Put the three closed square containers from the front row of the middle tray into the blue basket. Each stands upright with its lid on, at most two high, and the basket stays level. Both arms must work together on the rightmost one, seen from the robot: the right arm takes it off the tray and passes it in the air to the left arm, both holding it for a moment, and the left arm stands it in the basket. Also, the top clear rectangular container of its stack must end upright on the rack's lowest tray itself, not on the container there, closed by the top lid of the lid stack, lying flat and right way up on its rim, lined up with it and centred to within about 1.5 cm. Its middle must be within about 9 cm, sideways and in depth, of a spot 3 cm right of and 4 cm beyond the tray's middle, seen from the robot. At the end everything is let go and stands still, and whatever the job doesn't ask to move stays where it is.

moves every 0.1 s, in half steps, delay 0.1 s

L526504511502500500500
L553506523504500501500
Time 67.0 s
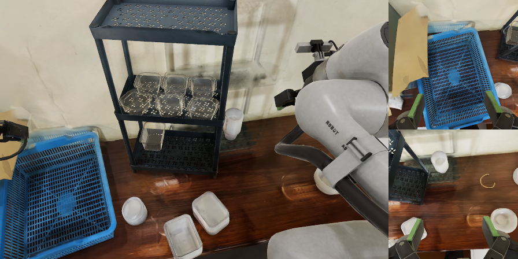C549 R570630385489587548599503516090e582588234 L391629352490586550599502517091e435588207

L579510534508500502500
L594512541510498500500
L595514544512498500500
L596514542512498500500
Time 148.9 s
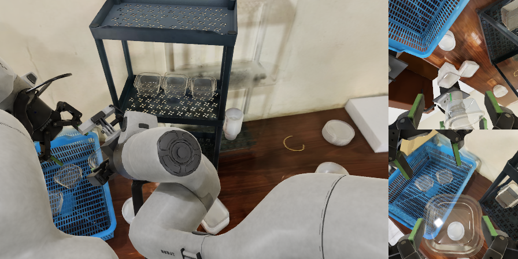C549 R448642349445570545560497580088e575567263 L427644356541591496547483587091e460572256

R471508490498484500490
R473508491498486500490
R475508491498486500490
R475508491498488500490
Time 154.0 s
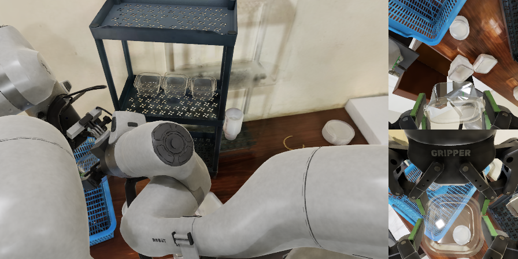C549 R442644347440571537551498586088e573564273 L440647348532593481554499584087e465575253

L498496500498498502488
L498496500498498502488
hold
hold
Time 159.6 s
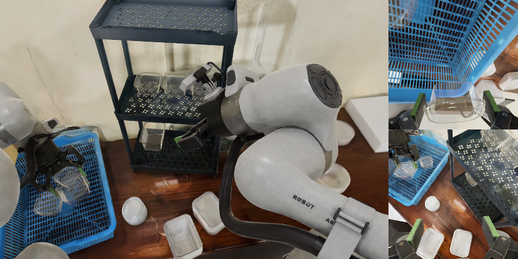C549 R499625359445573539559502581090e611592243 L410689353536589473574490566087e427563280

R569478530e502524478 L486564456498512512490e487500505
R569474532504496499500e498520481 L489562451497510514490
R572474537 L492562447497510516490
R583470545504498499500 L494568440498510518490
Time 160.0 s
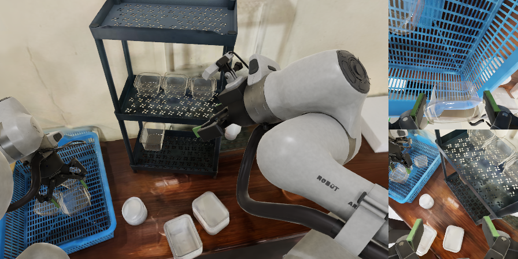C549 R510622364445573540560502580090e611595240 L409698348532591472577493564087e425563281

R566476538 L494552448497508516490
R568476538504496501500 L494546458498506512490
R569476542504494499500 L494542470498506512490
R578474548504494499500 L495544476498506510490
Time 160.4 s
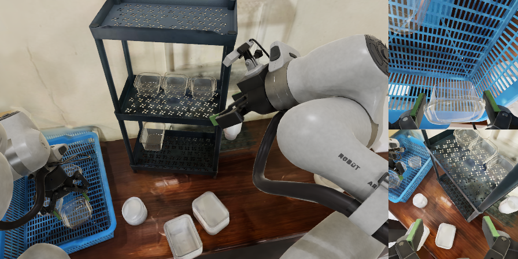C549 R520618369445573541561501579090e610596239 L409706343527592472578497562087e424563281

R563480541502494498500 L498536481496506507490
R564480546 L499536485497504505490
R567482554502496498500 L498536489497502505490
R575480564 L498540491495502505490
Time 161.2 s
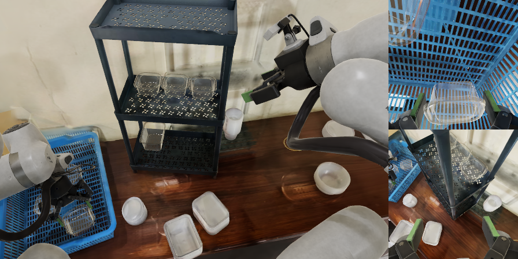C549 R538610381444571543562501579090e609593241 L409715341524593471580498561087e416564286

R560488559501494496500 L497528493
R562488559501494496500 L498530491
R562488559501494496500 L495528493
R563488562501496496500 L495528493
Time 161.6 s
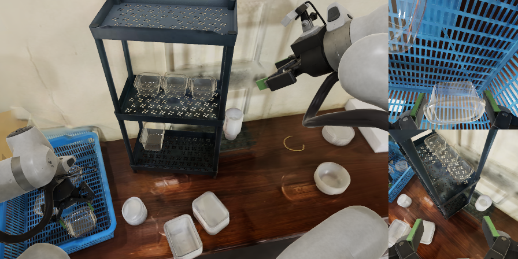C549 R547607388444570543562501578090e609589245 L409719341524593471580499560087e411565288

R558490558501496496500 L495526493
R547494552501494496500 L497520493
R538496544501494496500 L497512493
R531498537501492496500 L497506495
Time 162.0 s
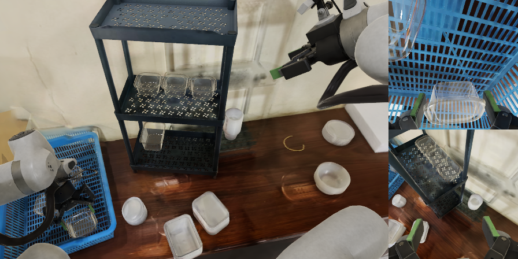C549 R555604394444570544563501577090e609586249 L409722341524592471580499561087e406566290

R524500531501492496500 L495504495
R521502529503492496500 L493502496
R519502528503494496500 L493502496
R517504526500494498500 L495502497
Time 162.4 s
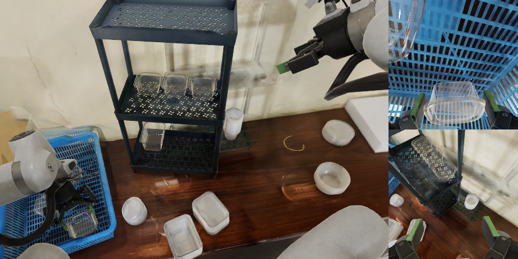C549 R559603396445570544563501577090e609584251 L409722340524592470580499561087e406566290

R517504526500494498500
R516506524500492498500
R510508520503492496500
R506508520503492496500
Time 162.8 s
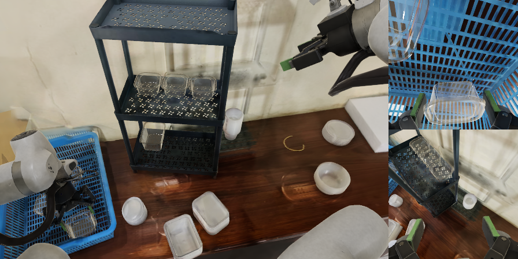C549 R561602398444570544563501577090e609583252 L409722340522593470580501560087e406567290

R503510517501494496500
R503510515501494496500
R503510515501494496500
R501510515500494498500
R502510513500494498500
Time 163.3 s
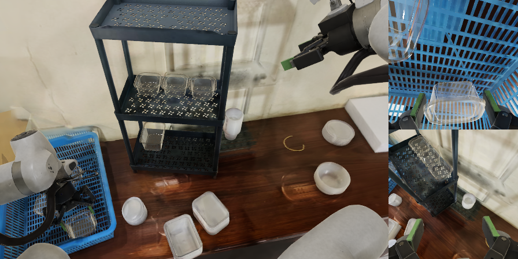C549 R562602398445571544563501578090e609583253 L409722340522593470580501560087e405567290

R500506510
R501502506
hold
hold
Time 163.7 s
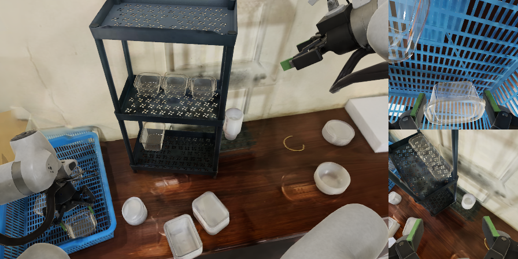C549 R562603400444571543561500579090e610582255 L409722340522593470580501560087e405567290

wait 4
L502506500
L502514502
L504520503
L503524505
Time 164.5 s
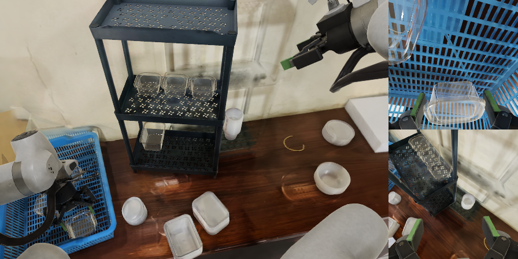C549 R562603400444571543561500579090e610582255 L409723340522593470580501560087e404567291

L502518502
L501512504
L501506504500498500514
L499502506
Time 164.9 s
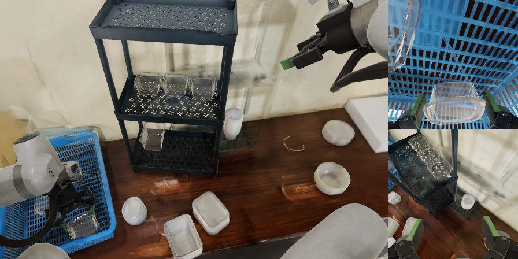C549 R562603400444571543561500579090e610582255 L409725340522593470580500560087e401568292

L499502506
L499502506
hold
hold
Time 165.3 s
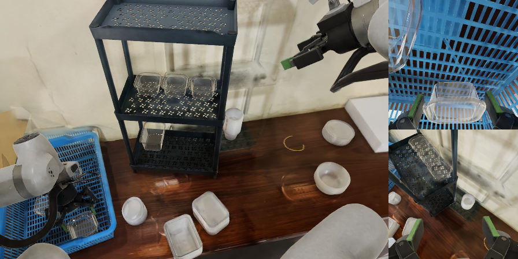C549 R562603400444571543561500579090e611582255 L409726341522593470580500560091e401568293

hold
hold
hold
hold
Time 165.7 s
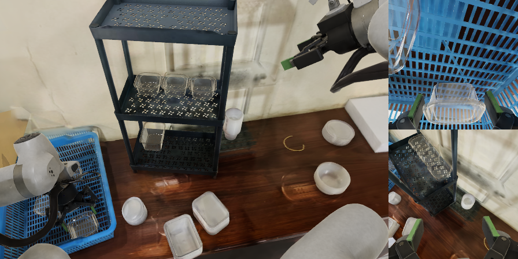C549 R562603400444571543561500579090e610582255 L409726341522593470580500560091e401568293

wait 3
L500482498
L500466498
L500444498
L499424496
L496408491501504504500
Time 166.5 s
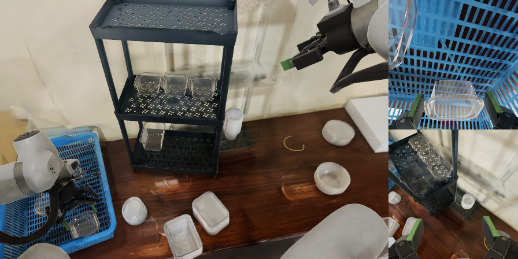C549 R562603400444571543561500579090e610582255 L410724342523593470579500561091e402568292

L492400488503506507500
L500398488504510513500
L509398487504514519500
L530402492505516525487
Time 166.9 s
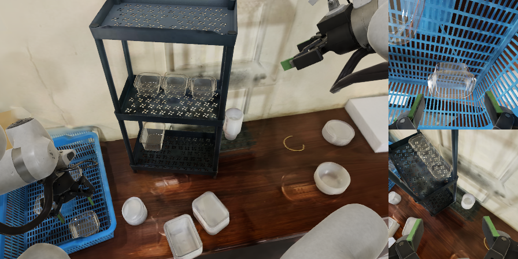C549 R562603400444571543561500579090e610582255 L410711343521593470580501560091e420564284

L548406493508516530487
L567422493510514533475
L575438491511512535486
L580454486511508535487e622538382
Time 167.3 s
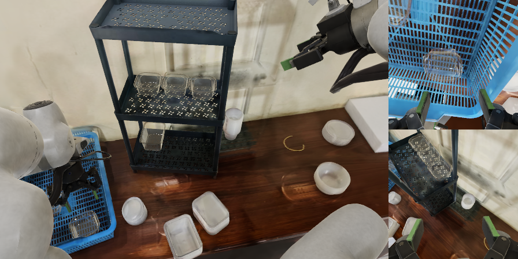C549 R562603400444571543561500579090e610582255 L419699345507596472584509553072e440564272

L553472482507504526500e585532411
L555486478510502522470
L561496480511500518470
L576502478513500519472
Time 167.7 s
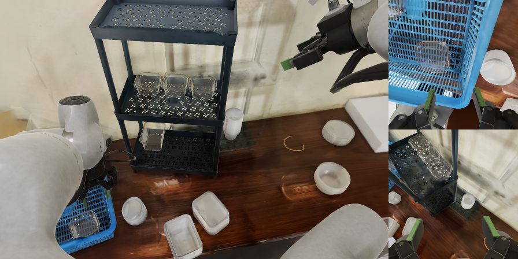C549 R562603400444571543561500579090e610582255 L430694345493597477585518550056e452567260

L563504480513500517483
L564506478515500517494
L566508477517500516500
L574512476520500514500
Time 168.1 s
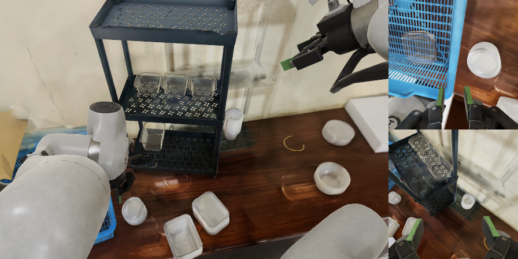C549 R562603400444571543561500579090e610582255 L441694344486597481584522550034e456570252

L557512481518500512500
L558510477522500513500
L558510475524500511500
L569510471527500509500
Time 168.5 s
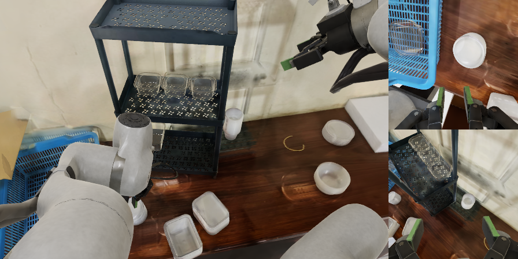C549 R562603400444571543561500579090e610582255 L454694340480597489584523550034e459575242

L552510476523500509500
L552506474525500507500
L553504472527500506500
L562504467529502506500
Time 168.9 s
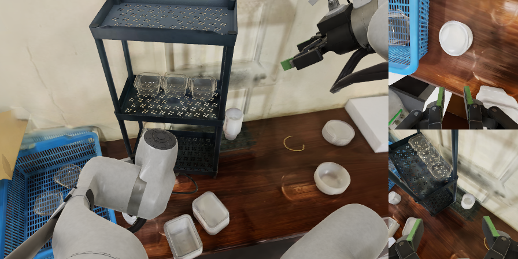C549 R562603400444571543561500579090e610582255 L466695336476597498584521550034e458579231

L546504475525500505500
L546500473527502506500
L547498471530502504500
L558496465532504502500
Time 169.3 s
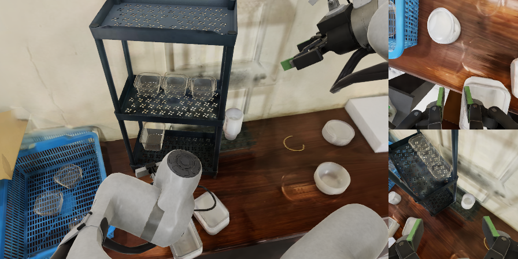C549 R562603400444571543561500579090e610582255 L477694330474596509584518551034e455584220

L544496474528504502500
L544492472530504502500
L544488472533506500500
L549488471533506500500
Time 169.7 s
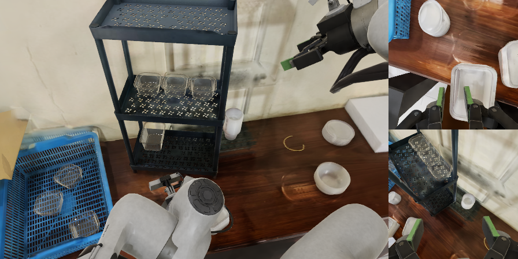C549 R562603400444571543561500579090e610582255 L485693324474594520586514549034e451590211

L544490474531506500500
L536490481530506502500
L529492487528504502500
L524496493526504501500
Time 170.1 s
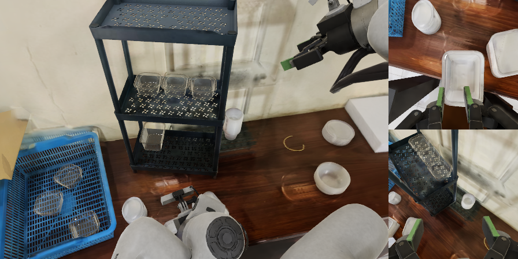C549 R562603400444571543561500579090e610582255 L494691318474590535588507546034e444597202

L517496497524504501500
L514498501522502500500e490568459
L510498502520502500500e491564464
L507500504516502501500
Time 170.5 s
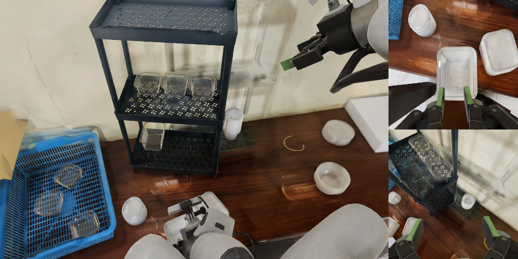C549 R562603400444571543561500579090e610582255 L497690315475586544590504544034e440603197

L507506505520502502500
L507514507526504503500
L504516509526504503500
L500512510522504502500
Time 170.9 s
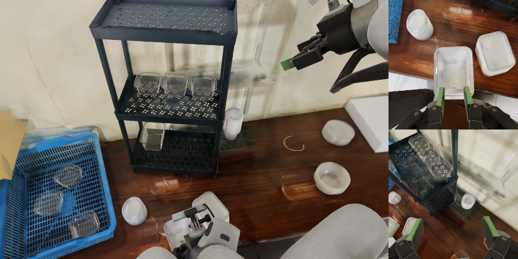C549 R562603400444571543561500579090e610582255 L499691314474582551591502542034e438608194

L497506514514500501500
L495502515508498500500
L493504517506498499500
L493506515
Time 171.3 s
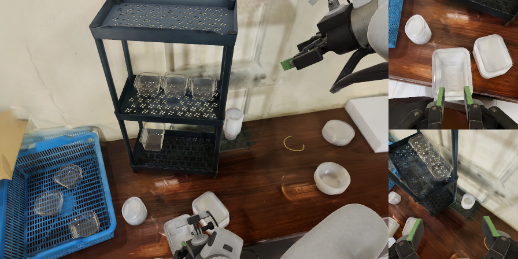C549 R562603400444571543561500579090e610582255 L500691314474578557592501540034e437613192

L493506513
L493504513
L496502509
L497500505
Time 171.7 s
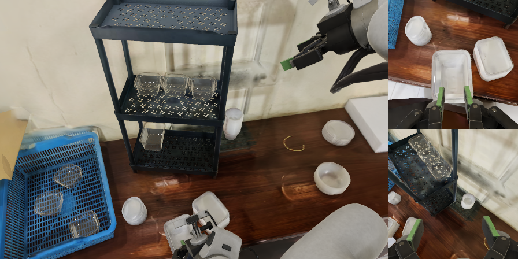C549 R562603400444571543561500579090e610582255 L499692315474577558591500541034e437615191

hold
hold
hold
hold
hold
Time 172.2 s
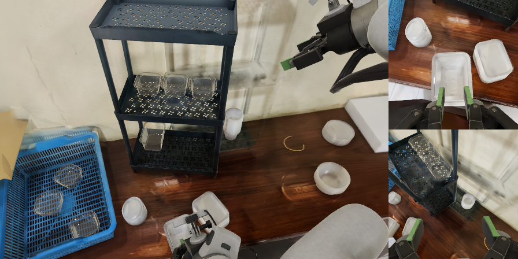C549 R562603400444571543561500579090e610582255 L499691316474577558591499542034e438616190

hold
L497518504
L492534511
L486554518498502500500
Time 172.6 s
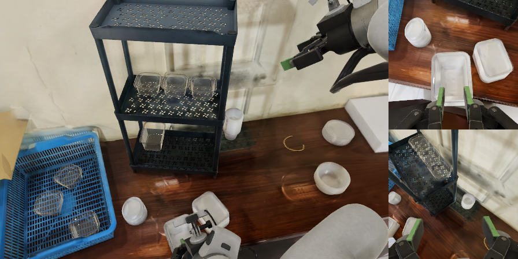C549 R562603400444571543561500579090e610582255 L499692316474577558591500541034e438616190

L485562522
L489552516
L494546509
L500542502
